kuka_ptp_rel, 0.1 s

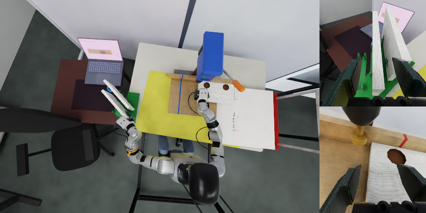R joints -81 -20 33 35 59 49 -42, 483 -66 133, 88 -5 -48, 7 -97 22, 59. L joints -1 65 50 -14 -101 58 69, 243 437 186, 59 69 -43, 76 -65 0, 49. Camera 234 196 884, 13 2 -99, 12 -99 0

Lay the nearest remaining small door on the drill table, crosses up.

R: PTP_REL {A1 0.92, A2 -0.01, A3 0.36, A4 -0.04, A5 -0.45, A6 -0.90, A7 0.40}
R: GRIP(59.0)
L: PTP_REL {A1 -0.83, A2 0.37, A3 -1.91, A4 2.90, A5 -0.13, A6 0.09, A7 -0.69}
L: GRIP(48.5)
